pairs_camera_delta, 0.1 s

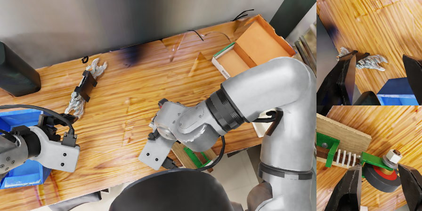R 19 58 611, -5 18 98, -87 -49 5, 42. L -191 56 564, 39 -13 91, -29 92 26, 55. Camera 698, 0 -31 -95

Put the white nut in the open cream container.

R: position x=-6 y=-4 z=+5 rotation rx=+2.0 ry=+1.5 rz=+6.4 grip=+1 | L: position x=+0 y=+0 z=+0 grip=+1
